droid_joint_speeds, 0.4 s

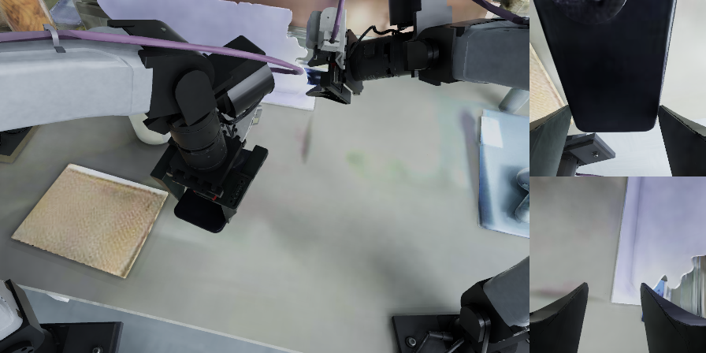R joints 15 93 63 -9 -44 -64, 396 -103 159, 36 82 -45, 85 -9 51, 50. L joints -51 96 76 -61 -4 -24, 187 73 101, 15 -7 -99, -45 -89 -1, 83. Camera -84 0 556, 57 -3 -82, -3 -100 2

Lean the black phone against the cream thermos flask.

[0.16, 0.09, -0.20, 0.46, -0.15, -0.23, 0.42, 0.44, -0.11, -0.04, -0.19, 0.28, 0.76, 0.24]
